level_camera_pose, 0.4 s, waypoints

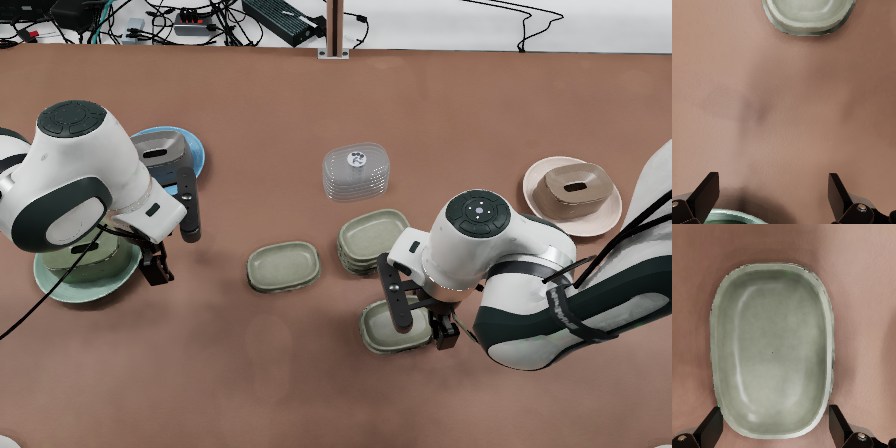R 172 793 278, 0 100 0, -22 0 98, 88. L -293 734 364, 1 100 0, 21 0 -98, 88. Camera 802, 1 86 51, 100 -1 0
R543698320500600500478500598088 L427684341501600500521500402088

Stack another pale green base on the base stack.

L459692340500600499522499403088
